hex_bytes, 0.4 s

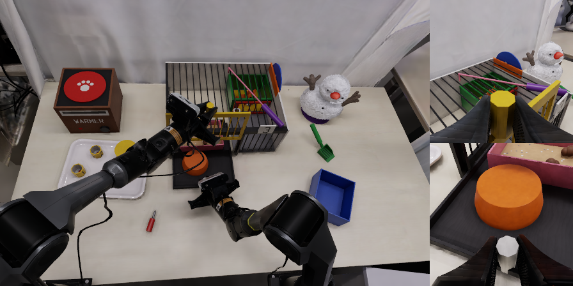R 56 827 317, -38 57 73, 89 1 45, 17. L 48 588 430, 63 18 76, 77 0 -64, 18. Camera 867, 9 87 48, 99 -10 0

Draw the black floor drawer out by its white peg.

6846ED5FF80976180EF8A800800800800800800F38
